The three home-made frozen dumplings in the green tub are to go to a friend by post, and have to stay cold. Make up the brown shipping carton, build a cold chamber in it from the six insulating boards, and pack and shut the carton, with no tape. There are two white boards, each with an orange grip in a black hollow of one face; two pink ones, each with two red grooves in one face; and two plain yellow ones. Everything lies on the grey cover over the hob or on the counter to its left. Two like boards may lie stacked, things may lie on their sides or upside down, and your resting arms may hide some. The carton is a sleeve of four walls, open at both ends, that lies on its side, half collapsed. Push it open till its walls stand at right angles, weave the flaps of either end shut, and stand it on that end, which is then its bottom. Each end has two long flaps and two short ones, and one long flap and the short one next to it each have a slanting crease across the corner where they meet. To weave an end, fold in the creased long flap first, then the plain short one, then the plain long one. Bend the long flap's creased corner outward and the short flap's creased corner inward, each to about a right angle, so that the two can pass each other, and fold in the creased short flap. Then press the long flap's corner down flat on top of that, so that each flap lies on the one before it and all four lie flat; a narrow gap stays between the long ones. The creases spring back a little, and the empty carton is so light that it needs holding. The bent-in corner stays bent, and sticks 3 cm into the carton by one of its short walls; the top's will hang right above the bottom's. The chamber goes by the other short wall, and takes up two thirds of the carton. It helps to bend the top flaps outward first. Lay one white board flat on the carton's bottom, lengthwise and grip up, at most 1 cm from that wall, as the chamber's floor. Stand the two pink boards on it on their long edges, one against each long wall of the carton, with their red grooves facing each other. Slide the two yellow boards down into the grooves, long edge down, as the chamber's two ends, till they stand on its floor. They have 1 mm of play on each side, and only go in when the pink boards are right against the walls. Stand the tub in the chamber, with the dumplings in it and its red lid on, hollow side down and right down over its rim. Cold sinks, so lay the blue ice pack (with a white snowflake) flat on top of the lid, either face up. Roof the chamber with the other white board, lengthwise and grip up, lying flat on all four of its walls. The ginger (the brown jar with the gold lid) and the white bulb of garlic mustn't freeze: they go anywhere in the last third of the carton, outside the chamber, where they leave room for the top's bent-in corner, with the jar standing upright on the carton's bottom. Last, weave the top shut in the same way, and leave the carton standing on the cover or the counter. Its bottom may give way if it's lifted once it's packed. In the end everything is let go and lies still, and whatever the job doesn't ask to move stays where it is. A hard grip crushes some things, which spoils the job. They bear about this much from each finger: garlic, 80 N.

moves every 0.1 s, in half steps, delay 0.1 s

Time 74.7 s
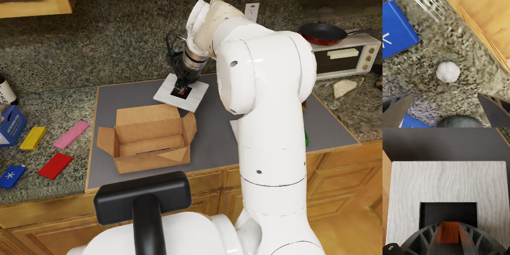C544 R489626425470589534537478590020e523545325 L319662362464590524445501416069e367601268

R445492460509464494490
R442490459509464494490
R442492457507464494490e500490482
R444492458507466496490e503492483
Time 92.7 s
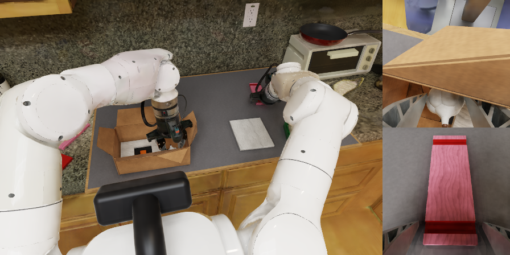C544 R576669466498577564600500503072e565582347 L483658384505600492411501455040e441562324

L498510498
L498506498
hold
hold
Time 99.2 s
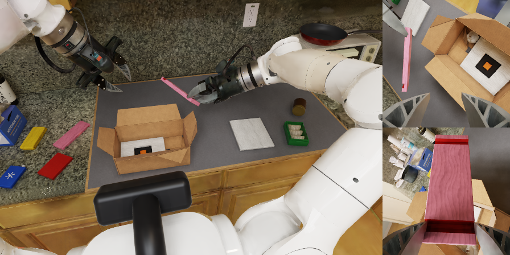C544 R498618402414550511549573548052e575559322 L455593388540586531442550436035e416541288

R443480453493486516490
R444484455493486518490
R448488458495488515490
R466492472496492511490
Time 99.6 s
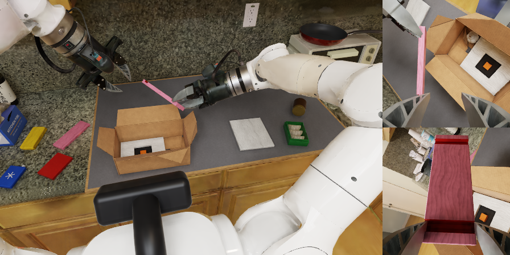C544 R486615393409541500536580549052e574558323 L455593388540586531442550436035e416541288

R473492479496494509490
R474492481496494509490e488496509
R473492479498494509490e485494507
R478496482497494507490
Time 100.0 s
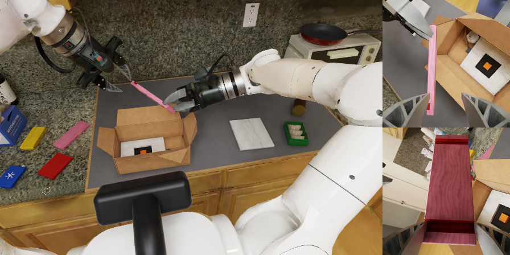C544 R481613388406535495528583549052e573559324 L455593388540586531442550436035e416541288

R483496485497496505490
R486496491499496504490
R488496492
R488496492499498504490
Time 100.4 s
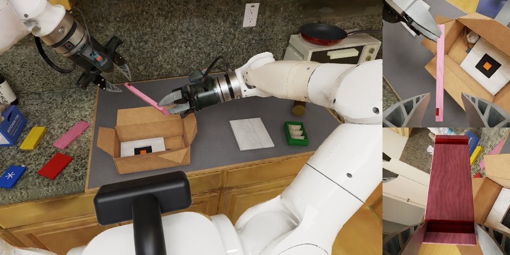C544 R477613385405532492524584548052e572558325 L455593388540586531442550436035e416541288

R488496492
R488496492499496504490
R493496495
hold
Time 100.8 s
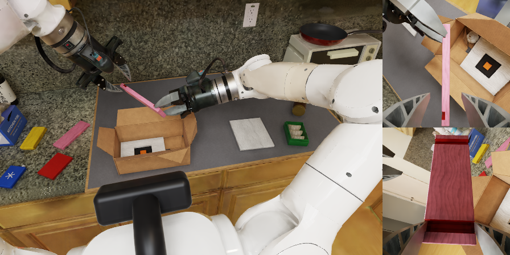C544 R475613383405529489521585548052e572559326 L455593388540586531442550436035e416541288

R499498504
R499498504
R501498504
hold
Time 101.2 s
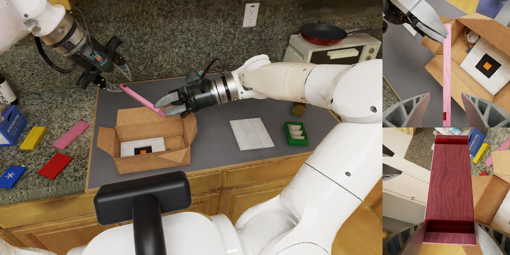C544 R475613383405529489521585548052e572559326 L455593388540586531442550436035e416541288

hold
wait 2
L506522511
L512540518500502498500
L513548516
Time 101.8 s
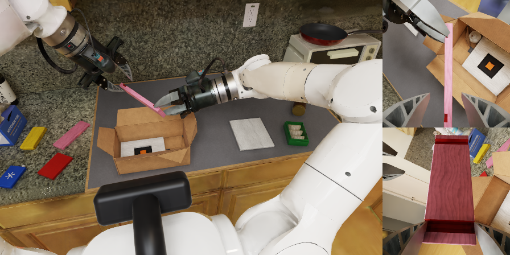C544 R475612383405529489521585548052e572559326 L456595390541586531442551436035e416541288

L509538512498500498500
L506524509e493508514
L504522507e492508512
L509516506
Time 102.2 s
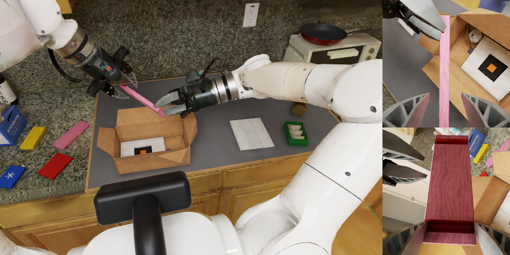C544 R475612383405529489521585548052e572559326 L457602392542586530442551436035e416543291

L509516504
L507514503
L507516503
L505516505
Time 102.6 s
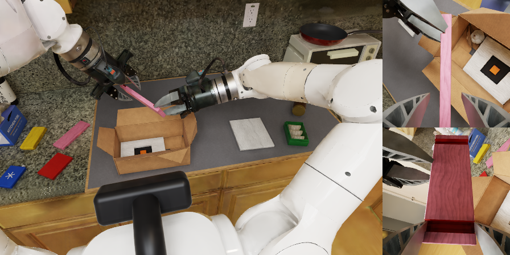C544 R475612383405529489521585548052e572559326 L459604393542585530442551436035e416543292

L505516505
L502510502
L500506500
hold
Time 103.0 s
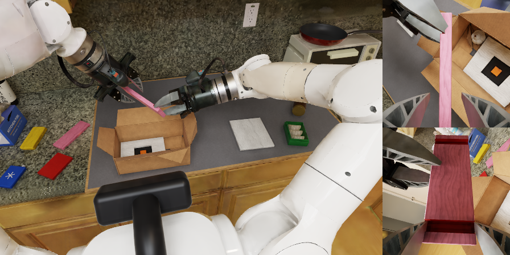C544 R475612383405529489521585548052e572559326 L460606394543585530442551436035e416543293

hold
hold
L498502500498500500465
L500502500498500500465
L500500502500500500480
